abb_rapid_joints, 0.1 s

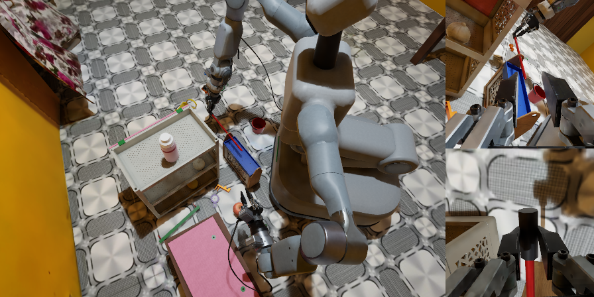R joints 49 74 -141 101 -147 0 1, 445 -183 213, 18 18 -97, -69 -67 -26, 18. L joints 4 9 102 -92 -100 -33 76, 186 326 361, 44 -89 -16, -64 -43 63, 23. Camera 208 707 1366, 9 -49 -87, -98 -18 0
T_ROB_R: MoveAbsJ [48.6,74.2,-141.0,100.9,-147.4,0.4,1.2], vmax, fine, tool0;
T_ROB_R: g_MoveTo 17.9;
T_ROB_L: MoveAbsJ [4.5,8.9,101.8,-91.6,-99.9,-33.4,76.2], vmax, fine, tool0;
T_ROB_L: g_MoveTo 23.3;

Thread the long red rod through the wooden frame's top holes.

T_ROB_R: MoveAbsJ [48.5,73.8,-139.6,102.6,-147.4,2.3,1.5], vmax, fine, tool0;
T_ROB_R: g_MoveTo 0.0;
T_ROB_L: g_MoveTo 24.4;
